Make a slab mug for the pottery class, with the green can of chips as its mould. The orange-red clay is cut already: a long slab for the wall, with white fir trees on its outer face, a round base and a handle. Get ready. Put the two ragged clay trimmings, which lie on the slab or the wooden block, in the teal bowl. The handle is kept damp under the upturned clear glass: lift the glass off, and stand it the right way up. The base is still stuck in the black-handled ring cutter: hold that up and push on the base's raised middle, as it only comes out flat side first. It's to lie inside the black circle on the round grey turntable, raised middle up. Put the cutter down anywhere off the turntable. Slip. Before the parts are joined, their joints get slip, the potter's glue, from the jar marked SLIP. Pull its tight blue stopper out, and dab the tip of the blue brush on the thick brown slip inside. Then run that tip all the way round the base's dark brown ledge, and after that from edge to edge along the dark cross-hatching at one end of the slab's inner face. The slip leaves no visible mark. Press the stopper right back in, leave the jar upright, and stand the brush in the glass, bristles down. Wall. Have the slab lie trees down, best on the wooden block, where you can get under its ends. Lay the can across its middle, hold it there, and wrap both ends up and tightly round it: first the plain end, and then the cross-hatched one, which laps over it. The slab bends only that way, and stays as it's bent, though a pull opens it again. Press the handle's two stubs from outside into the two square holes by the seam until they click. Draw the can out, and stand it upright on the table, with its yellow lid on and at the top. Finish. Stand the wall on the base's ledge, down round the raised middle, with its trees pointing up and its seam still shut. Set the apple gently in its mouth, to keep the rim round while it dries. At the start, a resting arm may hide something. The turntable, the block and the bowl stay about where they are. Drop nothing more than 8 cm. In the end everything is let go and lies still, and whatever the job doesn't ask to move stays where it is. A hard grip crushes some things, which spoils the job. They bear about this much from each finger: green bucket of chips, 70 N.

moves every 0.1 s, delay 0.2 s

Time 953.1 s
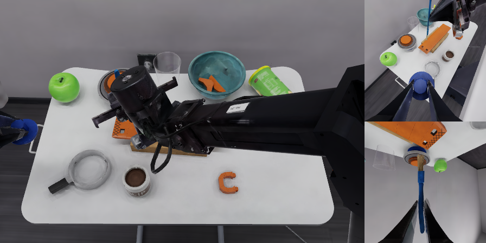C558 R466629354454551573415499448012 L422627325562568540557497418025

R494501521500500500490
R490499523500500500490
R493501525
R496502521500501500490
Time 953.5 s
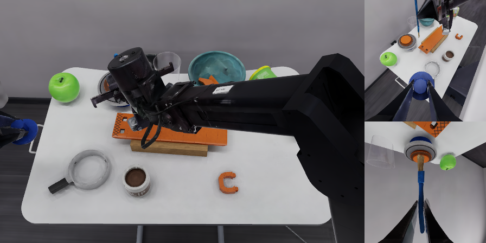C558 R465630365457550575413498451012 L422627325562568540557497418025

R495504514
R495505509
R496505507
R496503506
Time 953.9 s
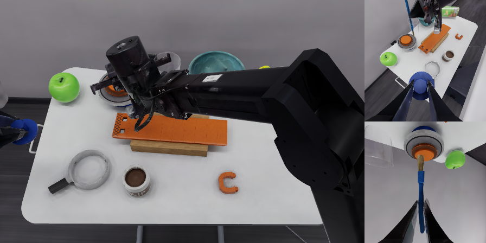C558 R464632373459550576411499454012 L422627325562568540557497418025

R495501506501499501490
R495498504
R496499502
R497501501
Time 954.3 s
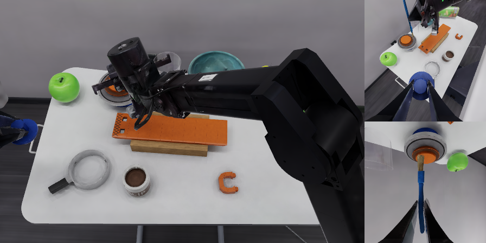C558 R464635375460551576411499454012 L422627325562568540557497418025

R497503500
R498502500
R498500500
R498497500
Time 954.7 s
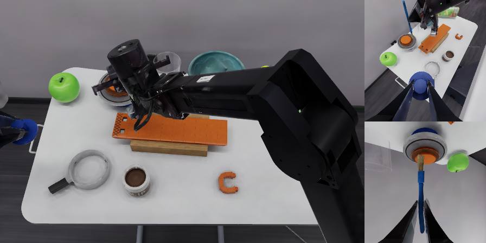C558 R463636376460550577411499454012 L422627325562568540557497418025

R498498500
R498498499
R498498499
R498498500
R497497500
R497497500
R497497500
R498497500
R497497500
R497497500
R498497500
R498497499
R498497499
R498497500
R498497500
R498498499
R498497499
R498497500
R498498500
R498497499
R498497499
R498497500
R489498499
R480498499
R483502498
R493505497
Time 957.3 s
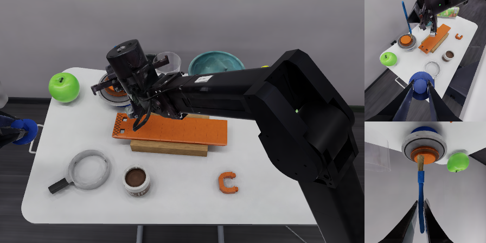C558 R461636376459549577411499454011 L422627325562568540557497418025

R501510500
R501515501
R505512502
R508504504
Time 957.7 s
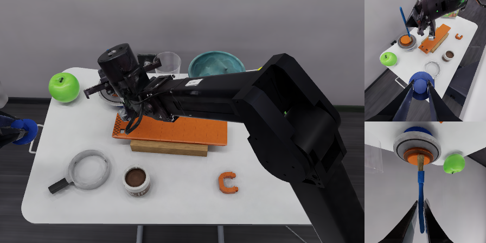C558 R458639375458550576412499453011 L422627325562568540557497418025

R508495503
R506488501
R508489502
R507491504
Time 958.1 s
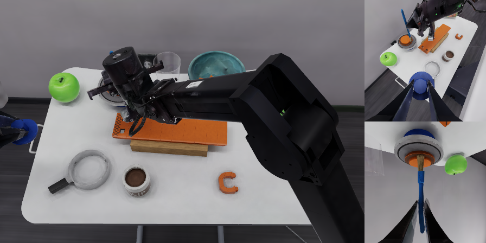C558 R460640376459549577412498453012 L422627325562568540557497418025

R505501504
R502510501
R500507500
R502503502
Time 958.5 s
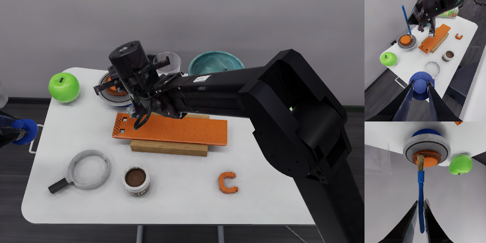C558 R463640378460550577411499454012 L422627325562568540557497418025

R502495501
R501488500
R503489502
R504490505
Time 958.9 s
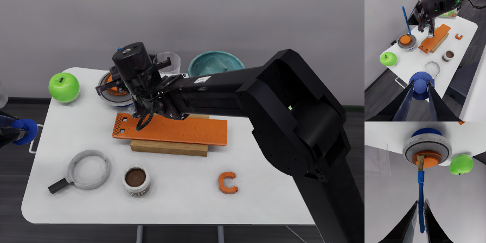C558 R464640379459549577411498454012 L422627325562568540557497418025

R503499504
R500508501
R498506501
R500504503
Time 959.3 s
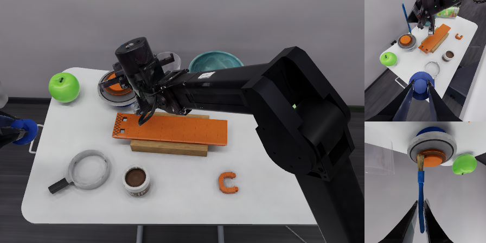C558 R465640380460550577411499454011 L422627325562568540557497418025

R500495502
R500487501
R500488502
R500490505
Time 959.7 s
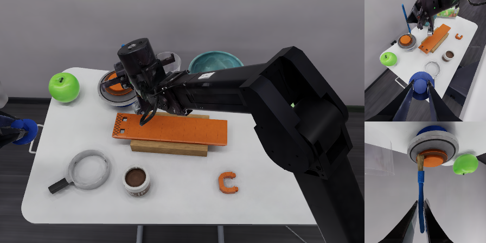C558 R466640381459550577411498454012 L422627325562568540557497418025

R500499504
R500509502
R498509502
R499505503
